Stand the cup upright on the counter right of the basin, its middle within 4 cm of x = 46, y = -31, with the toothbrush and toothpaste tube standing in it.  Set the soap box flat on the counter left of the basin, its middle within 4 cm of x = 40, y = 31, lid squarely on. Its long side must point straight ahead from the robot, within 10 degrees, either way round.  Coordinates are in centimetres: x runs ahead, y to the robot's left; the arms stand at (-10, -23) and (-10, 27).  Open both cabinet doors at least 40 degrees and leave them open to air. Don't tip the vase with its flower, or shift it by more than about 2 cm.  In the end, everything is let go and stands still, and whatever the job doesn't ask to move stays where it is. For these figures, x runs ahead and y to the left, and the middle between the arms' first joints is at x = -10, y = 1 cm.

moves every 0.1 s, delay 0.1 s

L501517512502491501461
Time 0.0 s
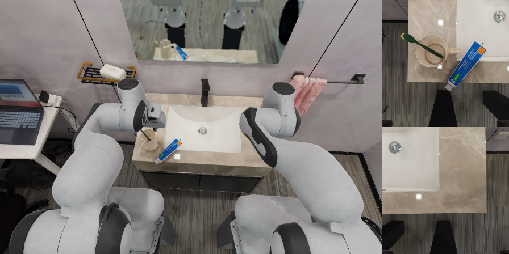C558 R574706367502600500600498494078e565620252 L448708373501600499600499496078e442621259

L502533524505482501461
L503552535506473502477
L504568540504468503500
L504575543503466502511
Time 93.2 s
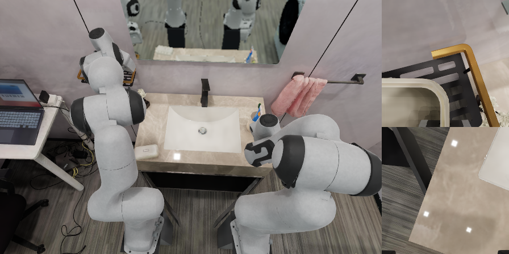C558 R587752370517598505468501595075e572615295 L403713471503596526596505471005e437637347

L519501448501456499500
L521505444502453498500
L523506443503451498500
L526511446503451498500
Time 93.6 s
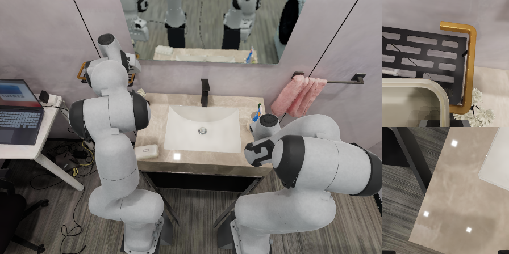C558 R587752370517598505468501595075e572615295 L410714459494596526599503514005e442629337

L529516449504451497500
L533524456504451497500
L535530461505451497500
L536536465505451498500
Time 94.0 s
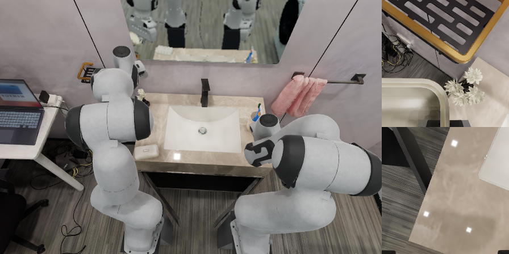C558 R587752370517598505468501595075e572615295 L420720444485596522581500559005e446623328

L536540468505451499500
L534550472505452499500
L532560475505453499500
L522574485505461500500
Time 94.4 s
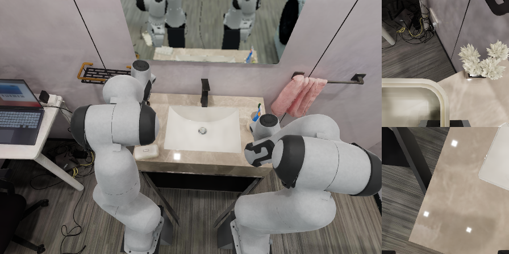C558 R587752370517598505468501595075e572615295 L434733433480597514543496590005e451623326

L513586494504469502500
L505593503503477503500
L501596509503482503500
L500581513503487503500
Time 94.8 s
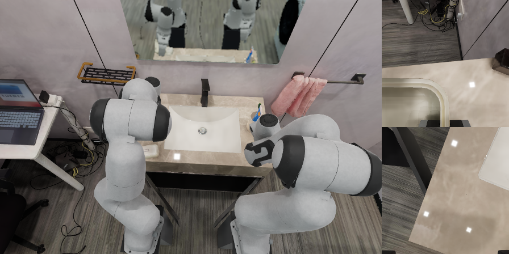C558 R587752370517598505468501595075e572615295 L440755426477597510516494599005e459629335

L499565516503491502500
L498546520502493502500
L499533521502495501500
L499523521503496501500
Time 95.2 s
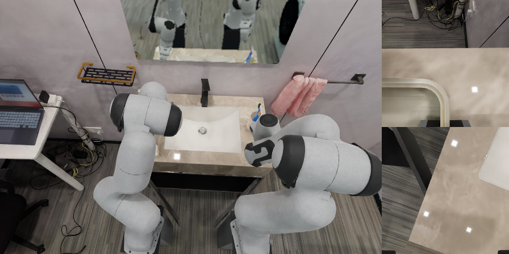C558 R587752370517598505468501595075e572615295 L440774424475596508509494599005e465639346

L500519519503496500500
L500518518503496500500
L500517517502496500500
L500517517502497501500
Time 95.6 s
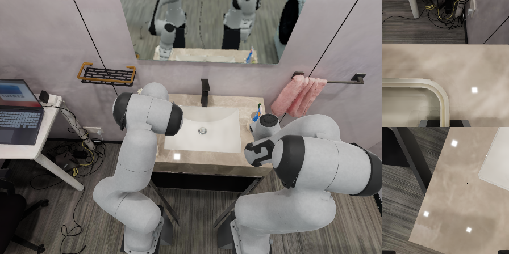C558 R587752370517598505468501595075e572615295 L440777425475596508509494599005e466642348

L500518517502497501500
L500516517503497501500
L500514516503497501500
L500512516503497500500
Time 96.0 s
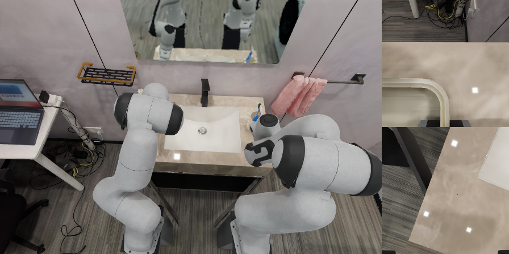C558 R587752370517598505468501595075e572615295 L439779425475596508509494599005e466643349

L501511516502497500500
L501510516502497500514
L500510516502497500511
L500509515502497501508
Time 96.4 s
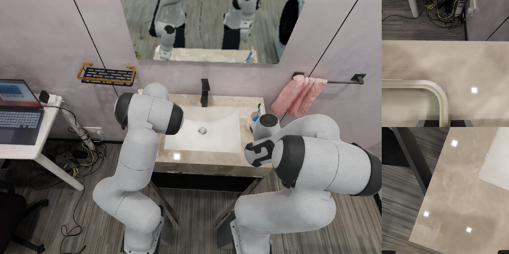C558 R587752370517598505468501595075e572615295 L440779426475596508508493599013e466644350

L500508511
L501505507
L501502503
hold
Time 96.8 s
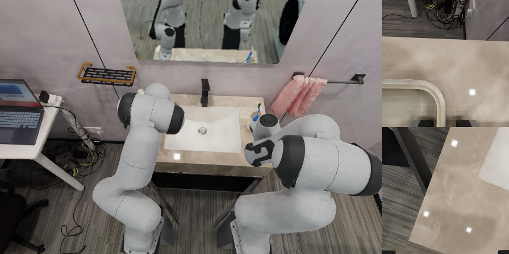C558 R587752370517598505468501595075e572615295 L439782429474596509506492600016e467647352

L501498498
L501498498
L500498498
L500498498
L500498498
L500498498
L501498498
L500498498
L501498498
L501498498
L500498497
L500498497
L500498497
L500498497
L499498497
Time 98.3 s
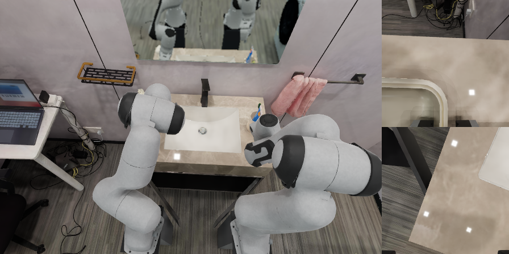C558 R587752370517598505468501595075e572615295 L440782430474596509506492599016e467648353

L499498498
L499498498
L499499499
hold
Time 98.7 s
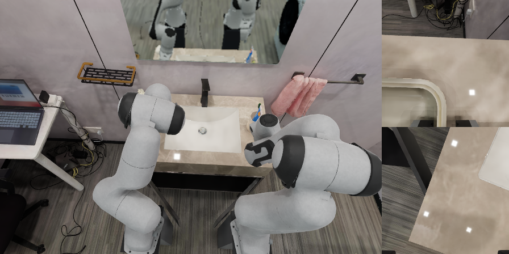C558 R587752370517598505468501595075e572615295 L440782429474596509506492600016e467647352

hold
hold
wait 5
L500485501
L500471501
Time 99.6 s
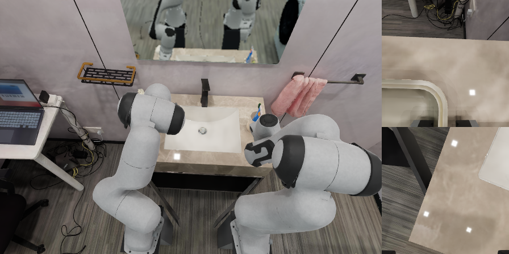C558 R587752370517598505468501595075e572615295 L439782429474596509506492600016e467647352

L499462494500500499500
L498458484498499498500
L494468464497497495533
L489480447495496493533
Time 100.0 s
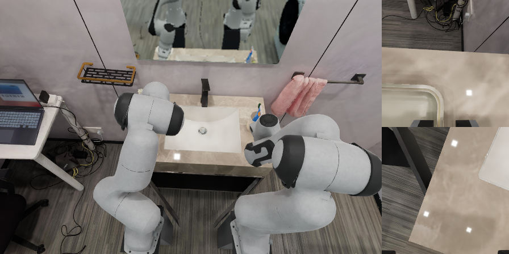C558 R587752370517598505468501595075e572615295 L439773429474596511504490599022e466641347

L486490435495495491521
L484495430495495490500
L484495429496495489500
L485495430497495488500
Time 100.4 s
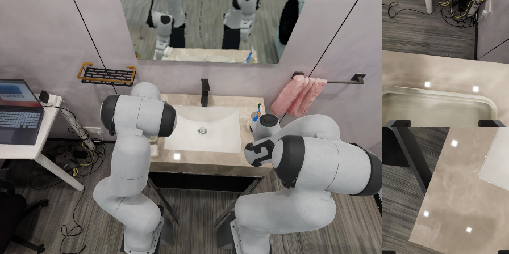C558 R587752370517598505468501595075e572615295 L435770413481598505495494600050e460633340

L486493430497495487500
L487492430498495487500
L488494436498496488500
L489495442499496490500
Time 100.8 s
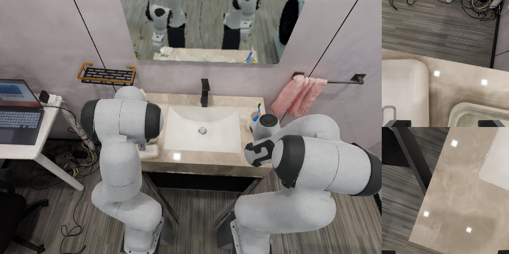C558 R587752370517598505468501595075e572615295 L431770392491600500487499599050e451626332

L494501461500498493500
L497506477501500495500
L500511491501502497528
L501515499500503499528
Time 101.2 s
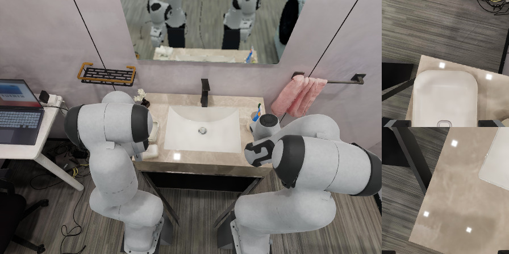C558 R587752370517598505468501595075e572615295 L429770379499600499482501598055e445623327

L500519502500503500517
L499524503
L498523503
L498519504
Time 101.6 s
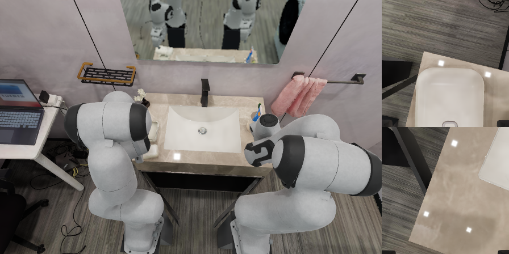C558 R587752370517598505468501595075e572615295 L430772378500600500482500598078e444624329

L498515506
L499511508
L499509510
L499509510
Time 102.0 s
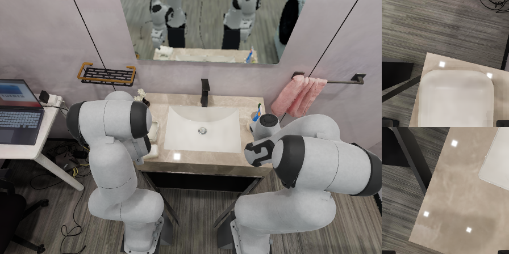C558 R587752370517598505468501595075e572615295 L430774377499600500483500598077e444625332

L498509509
L498508506
L499505503
L500502501
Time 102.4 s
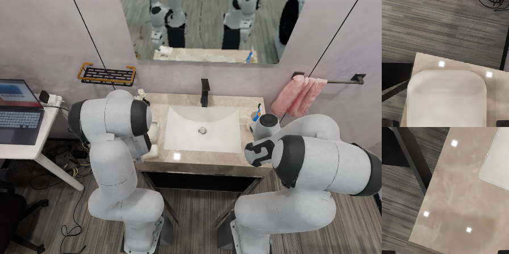C558 R587752370517598505468501595075e572615295 L429776379500600499484501599077e444626334

hold
L501497499
L501496499
L501496499
L501496498
L501496498
L501496498
L501496498
L501496498
L501496498
L501497498
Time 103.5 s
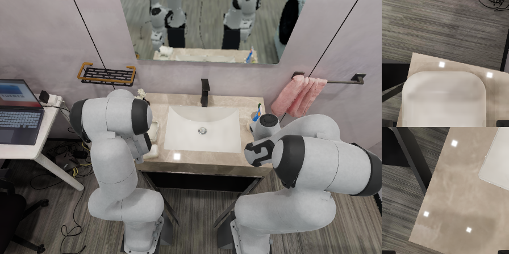C558 R587752370517598505468501595075e572615295 L429777380499600499485501599077e444627336

L501498497
L501499497
L501499497
L501500498
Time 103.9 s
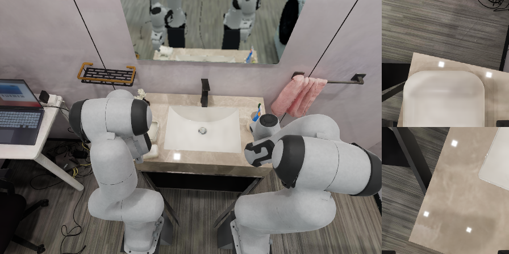C558 R587752370517598505468501595075e572615295 L429777380499600500485500599077e444627335

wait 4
L500503502
L500505503
L500507503
L500509503
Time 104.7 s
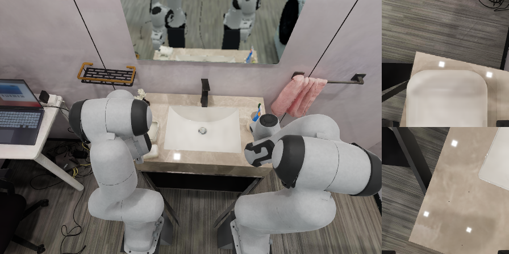C558 R587752370517598505468501595075e572615295 L429776379499600499484500599077e444627335

L500511503
L498514503
L497516502
L495518502
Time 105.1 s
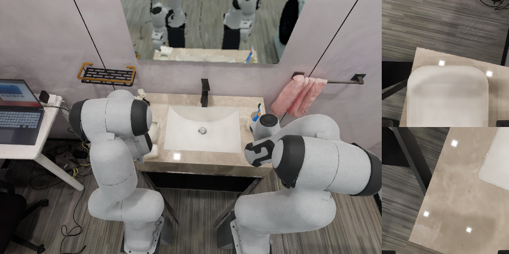C558 R587752370517598505468501595075e572615295 L430777379500600500484500599077e444627335

L495520502
L496521502
L496519503
L497516504
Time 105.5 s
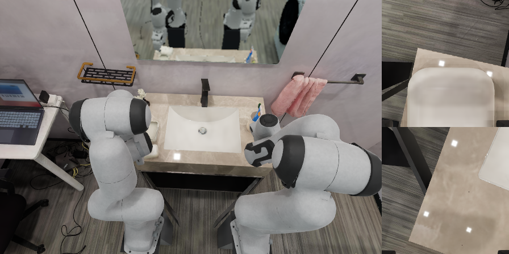C558 R587752370517598505468501595075e572615295 L430778378500600500484500599077e443628336

L497514505
L497513506
L497512507
L497512506
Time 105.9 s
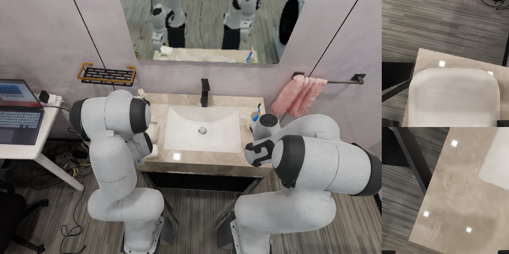C558 R587752370517598505468501595075e572615295 L430779378500600500485500599077e442629337

L497512506
L498511505
L499508503
L500505501
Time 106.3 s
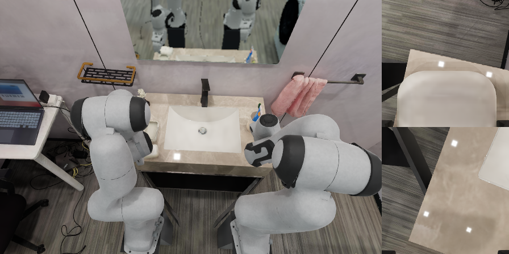C558 R587752370517598505468501595075e572615295 L429782379500600500485500599077e442630340

hold
L501497500
L500495500
L500495500
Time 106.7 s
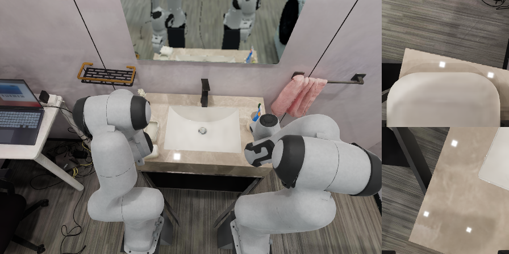C558 R587752370517598505468501595075e572615295 L429784380499600499485501599077e441632342

L500495499
L500495499
L500495499
L500495499
L500495499
L500496498
L500497497
L500498496
